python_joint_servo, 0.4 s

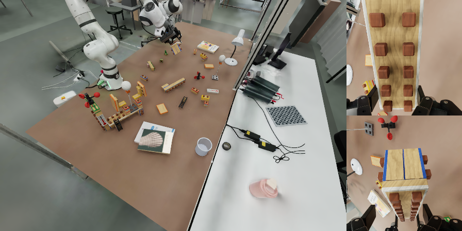R joints -7 -26 59 -142 74 152 51, 347 -72 294, 28 56 -78, -72 -42 -56, 79. L joints -81 3 12 -133 52 132 -41, 317 79 200, 60 8 -79, -71 -41 -58, 64. Camera 865 -1173 860, -23 55 -80, 89 46 6
right.servo_j([-0.114, -0.459, 1.022, -2.483, 1.283, 2.662, 0.895])
right.gripper.move(0.079)
left.servo_j([-1.409, 0.061, 0.207, -2.328, 0.905, 2.298, -0.714])
left.gripper.move(0.064)

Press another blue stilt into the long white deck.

right.servo_j([-0.034, -0.690, 0.821, -2.593, 1.141, 2.368, 0.924])
right.gripper.move(0.055)
left.servo_j([-1.410, 0.057, 0.206, -2.328, 0.905, 2.289, -0.705])
left.gripper.move(0.024)
